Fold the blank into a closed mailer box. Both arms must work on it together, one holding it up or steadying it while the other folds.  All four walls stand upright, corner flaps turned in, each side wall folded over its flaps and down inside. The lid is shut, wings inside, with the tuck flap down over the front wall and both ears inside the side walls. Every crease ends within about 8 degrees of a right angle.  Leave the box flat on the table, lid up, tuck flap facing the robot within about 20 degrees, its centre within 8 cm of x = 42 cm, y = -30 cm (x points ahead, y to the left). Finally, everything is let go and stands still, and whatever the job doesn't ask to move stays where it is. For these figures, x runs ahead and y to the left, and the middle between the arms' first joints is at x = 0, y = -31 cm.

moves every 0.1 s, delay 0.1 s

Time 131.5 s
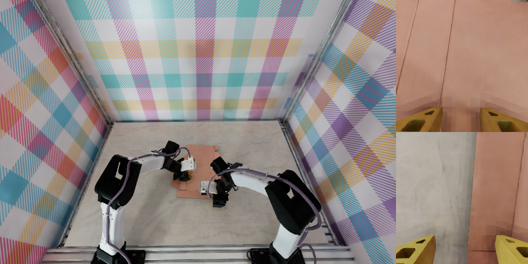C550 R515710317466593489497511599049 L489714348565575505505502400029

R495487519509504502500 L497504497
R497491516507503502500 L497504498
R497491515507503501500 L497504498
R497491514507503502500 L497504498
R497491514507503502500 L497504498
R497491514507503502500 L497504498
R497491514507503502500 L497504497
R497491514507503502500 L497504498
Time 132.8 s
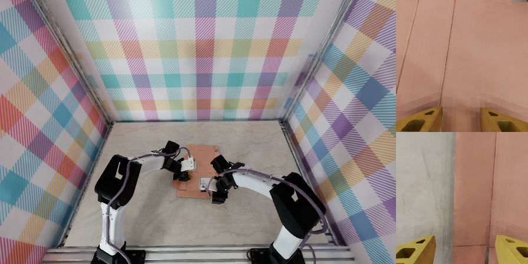C550 R514707320464593497500504600049 L489714348565575505505502400029

R499499504 L497504498
R499499504 L497504498
R499498504 L497504498
R499499504 L497504497
R497498503509501500475 L497504497
R496498502518502500475 L497504498
R494497501524503500485 L497504497
R491494505528504500500 L497504498
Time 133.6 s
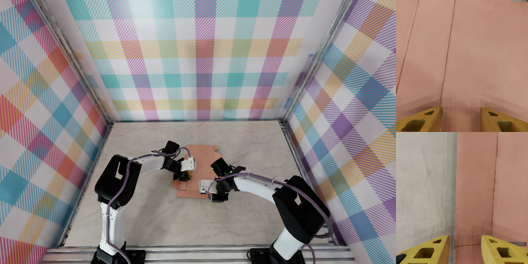C550 R514708318465594504500496600025 L489714348565575505505502400029

R489492512531506501500 L497504498
R489491515532508502500 L497504498
R489491514532508503500 L497504498
R489490514531509504500 L497504498
R490492515530508505500 L497504497
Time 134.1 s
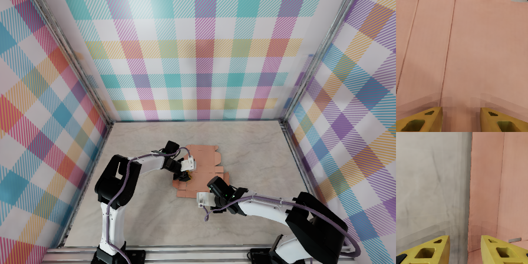C550 R512709314467588534500464593024 L489714348565575505505502400029

R491493517529508505500 L497504498
R493494517522506505500 L497504498
R493495516514505504500 L497504498
R495499514507504503500 L497504498
R497505508503502501500 L497504498
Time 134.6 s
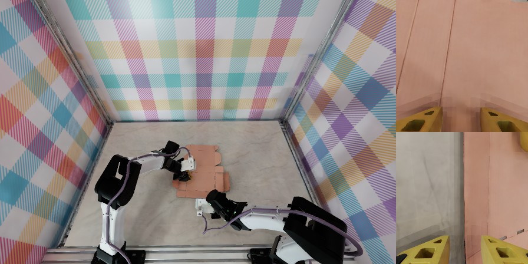C550 R511710315466577554504444583024 L489714348565575505505502400029

R500509504501501499500 L497504498
R501510503 L497504498
R501509503 L497504498
R500507503 L497504498
R499505504 L497504497
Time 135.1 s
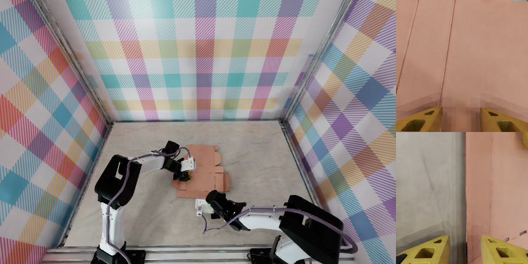C550 R511711315467577554504444583024 L489714348566575505505502400029

R499504504 L497504498
R500505504 L497504498
R500505504 L497504498
R500505504 L497504497
R499505504 L497504497
R499505504 L497504498
R500504503 L497504498
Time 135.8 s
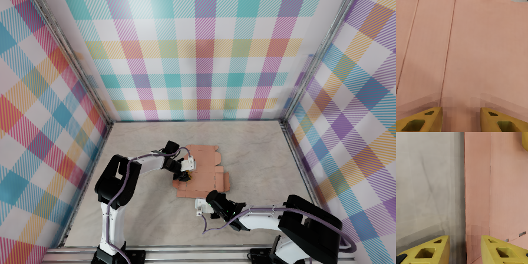C550 R511711315466576555504443582024 L489714348566575505505502400029

R502505502 L497504498
R502505502 L497504497
R502505502 L497504497
R502505502 L497504498
R502505502 L497504498
R502504501 L497504498
R502504499 L497504497
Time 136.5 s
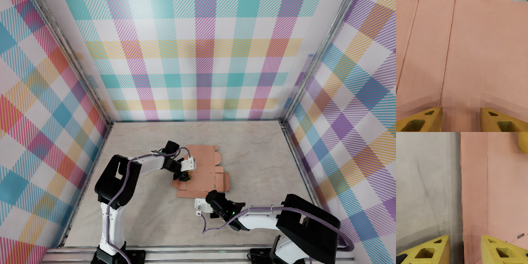C550 R510711316466575556505442581024 L489714348566575505505502400029

R503504498498500497500 L497504498
R503505499498500497500 L497504497
R503504501498500497500 L497504498
R502504502498500498500 L497504497
R501504504498500497500 L497504498
R500503506498500497500 L497504498
R501503507498499497500 L497504497
R502503506497499497500 L497504498
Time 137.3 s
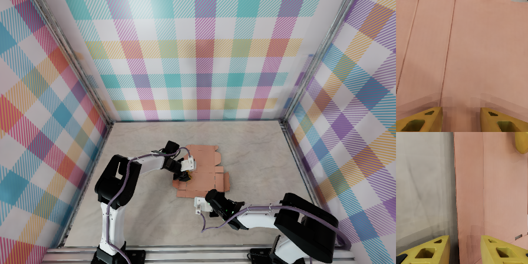C550 R510711317466575557506442581024 L489714348566575505505502400029

R502501504497498496500 L497504498
R502499501497498496500 L497504498
R500495500497497497500 L497504497
R499492500498497498500 L497504497
R499493498497497498500 L497504498
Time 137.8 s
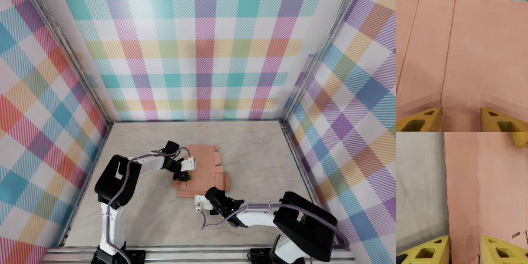C550 R511711319468576557507442581024 L489714348566575505505502400029

R499495496496496498500 L497504497
R500497495490496498500 L497504498
R500498495485496498500 L497504498
R500498497482497499500 L497504497
R500497498481497499500 L497504497
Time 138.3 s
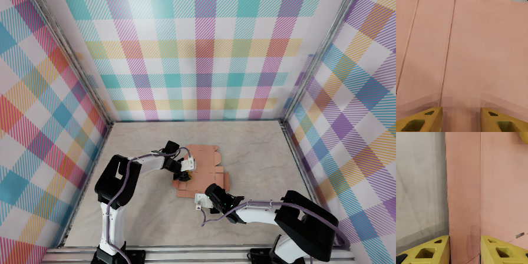C550 R512711320470581550505449586024 L489714348566575505505502400029

R498495499481497500500 L497504497
R497494499481497500500 L497504497
R497494498480497501500 L497504497
R497494497480497501500 L497504497
R497494496480497501500 L497504497
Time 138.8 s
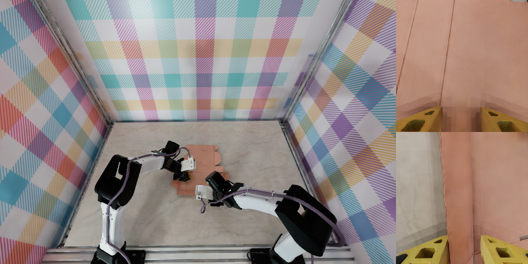C550 R512710323470589534508466594024 L490714348566575505505502400029

R497494496480496501500 L497504497
R497494496484496501500 L497504497
R497494497488496501500 L497504497
R496494497491496501500 L497504497
R495493499492496502500 L497504497
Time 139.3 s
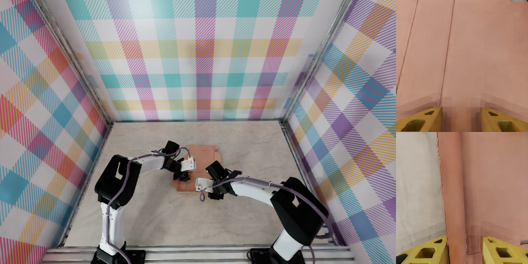C550 R512709325470593521509481598024 L490714348566575505505502400029

R495492502493497502500 L497504497
R495492503495497502500 L497504497
R495493500496497502500 L497504497
R496494497496496502500 L497504497
R496494497496496502500 L497504497
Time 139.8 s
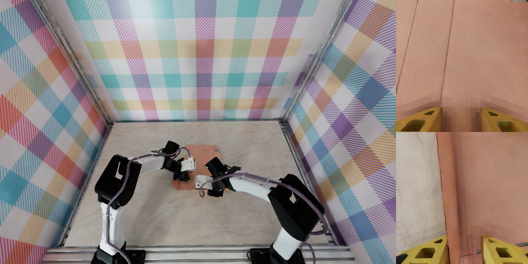C550 R512708327470594517510485598024 L490714348566575505505502400029

R496494497497497502500 L497504497
R495493498497497502500 L497504497
R495493497497497502500 L497504497
R495493497497497502500 L497504497
R495493497497497502500 L497504497
R495493497497497502500 L497504497
R495493498497497502500 L497504497
R495493498497497502500 L497504497
R495493498497497502500 L497504497
R495493498497497502500 L497504497
R495494498497497502500 L497504497
R496495498498497502500 L497504497
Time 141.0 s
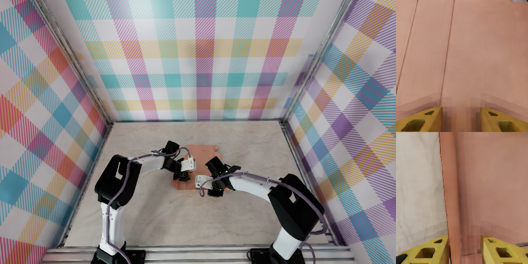C550 R511707327470594516509486599024 L490714348566575505505502400029

R497497497498497501500 L497504497
R498497497498498501500 L497504497
R498497497498498501500 L497504497
R498497497498498501500 L497504497
R498497497498498501500 L497504497
R498497498498498501500 L497504497
R498497498498498501500 L497504497
R498497499 L497504497
R498497499 L497504497
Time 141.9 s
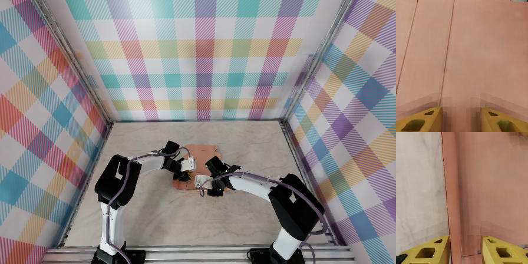C550 R511707327469594515508487599024 L490714348566575505505502400029

R498497499 L497504497
R498497499 L497504497
R498498499 L497504497
R499498500 L497504497
R501498497493498501500 L497504497
R504499494486498501500 L497504497
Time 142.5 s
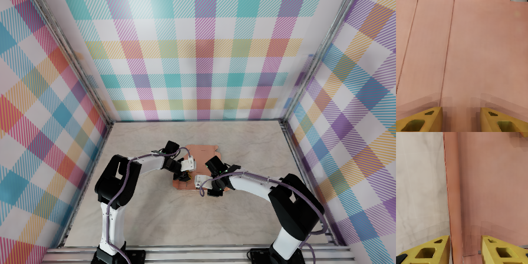C550 R511707327469594515508487599024 L490714348566575505505502400029

R505499499485498502500 L496504496497499502500
R506500502486498501500 L495505493496499503500
R505500500491498500500 L494492491495499503500
R503500498495498499500 L492480488494499503500
R511501492496498496500 L493465490495500502500
